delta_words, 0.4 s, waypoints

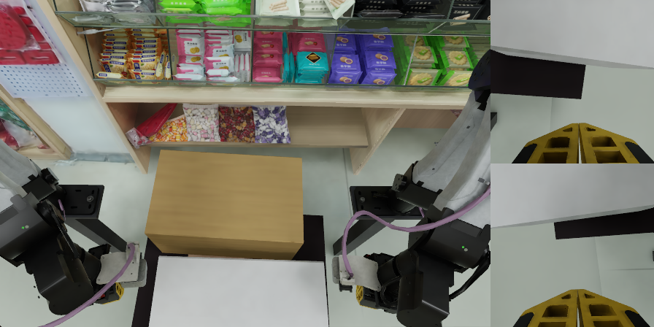R 243 697 66, -30 93 -20, 12 25 96, 0. L -232 692 74, 34 91 -23, 11 -28 -95, 0. Camera 1260, 2 89 45, 100 -2 0

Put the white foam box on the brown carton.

R left 26 up 8 near 14 tipaway 7 ccw 1 tipleft 10 open 1 L right 18 up 6 near 10 tipaway 7 cw 4 tipright 7 open 1
